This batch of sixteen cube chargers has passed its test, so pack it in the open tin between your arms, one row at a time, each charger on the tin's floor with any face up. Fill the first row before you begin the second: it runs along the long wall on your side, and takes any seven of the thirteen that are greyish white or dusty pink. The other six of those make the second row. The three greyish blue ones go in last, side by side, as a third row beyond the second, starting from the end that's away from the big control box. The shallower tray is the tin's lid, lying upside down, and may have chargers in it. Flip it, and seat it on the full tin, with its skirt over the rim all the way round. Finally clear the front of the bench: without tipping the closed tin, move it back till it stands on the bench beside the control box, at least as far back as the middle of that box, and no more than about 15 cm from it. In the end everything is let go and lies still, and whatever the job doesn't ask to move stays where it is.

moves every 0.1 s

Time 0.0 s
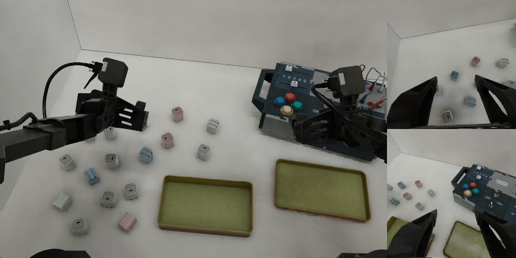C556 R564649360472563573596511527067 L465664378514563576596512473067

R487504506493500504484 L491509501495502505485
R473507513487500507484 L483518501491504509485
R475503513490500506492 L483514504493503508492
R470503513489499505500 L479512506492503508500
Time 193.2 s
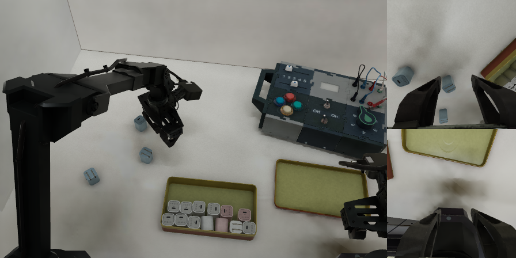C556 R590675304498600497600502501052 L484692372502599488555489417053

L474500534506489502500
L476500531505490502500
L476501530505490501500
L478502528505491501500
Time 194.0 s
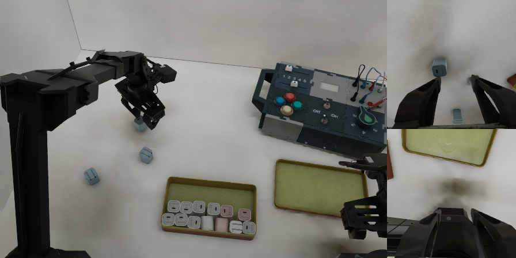C556 R590675304498600497600502501052 L471694386500600495569497427053

L491499515504494501500
L491499514504494501500
L491499514503495501500
L491499513503495500500
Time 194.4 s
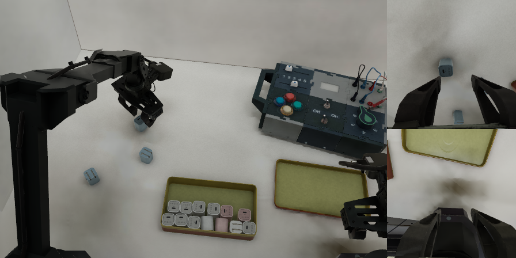C556 R590675304498600497600502501052 L469694388499600497572499431053

L492499513504495500500
L492499514504495501500
L494499511503496501500
L496498509502498500500
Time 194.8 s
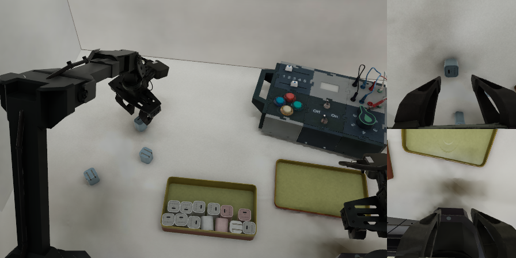C556 R590675304498600497600502501052 L467695390499600499575500433053

L497497508
L498497508
L497497507
L498497507
L498498505
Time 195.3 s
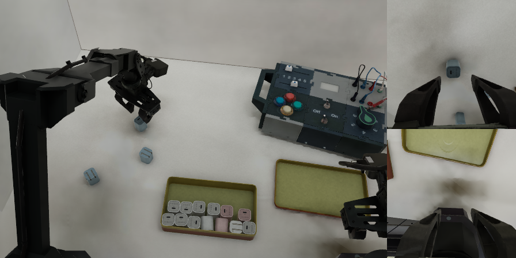C556 R590675304498600497600502501052 L467694391499600500575501434053

L499499503
L499500502
hold
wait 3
L500505499
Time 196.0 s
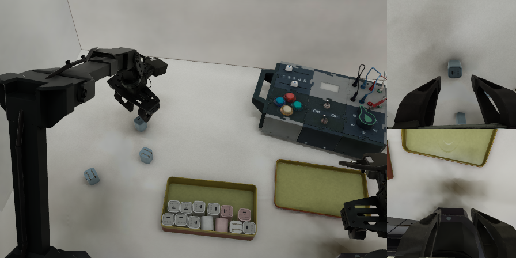C556 R590675304498600497600502501052 L466694392499600501575501434053

L500510500
L500517499500499501495
L500521499500499501495
L500518498500500500493
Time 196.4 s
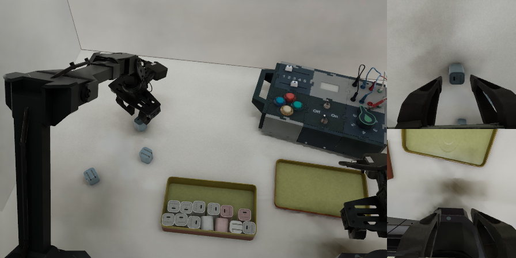C556 R590675304498600497600502501052 L466699393499600502576502435048

L500514497499500500495
L501509495499500500495
L500505495
L500503495
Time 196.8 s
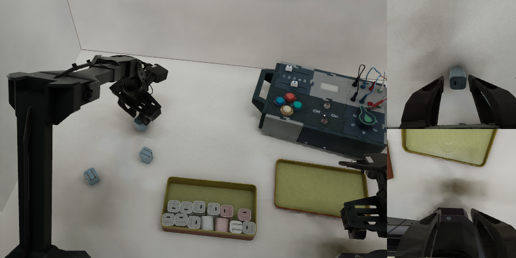C556 R590675304498600497600502501052 L466701393499600502576502435042

L500503494
L500503494
L500503494
L500502495
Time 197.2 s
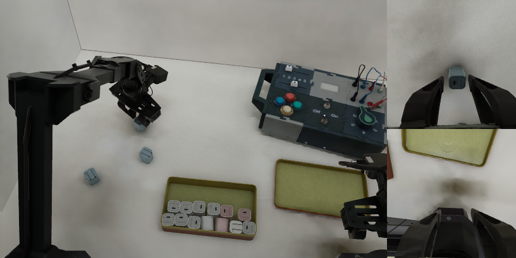C556 R590675304498600497600502501052 L466702392499600501576502435042

L500501497
hold
hold
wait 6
L501499501500500500493
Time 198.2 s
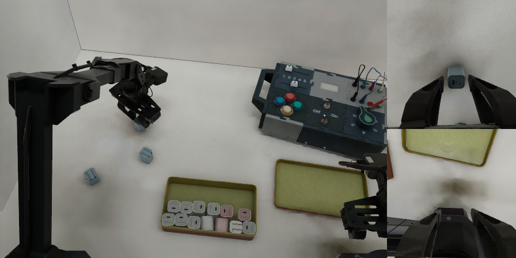C556 R590675304498600497600502501052 L466702391499600501576502435041

L501499501500500500493
hold
hold
hold
hold
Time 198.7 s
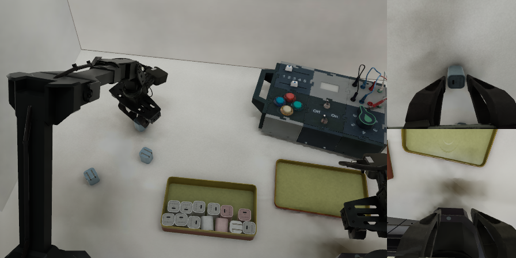C556 R590675304498600497600502501052 L466702391499600501576502435036

L500499501500500500479
L500499501500500500479
L500499502500500500487
L501500501501500500487
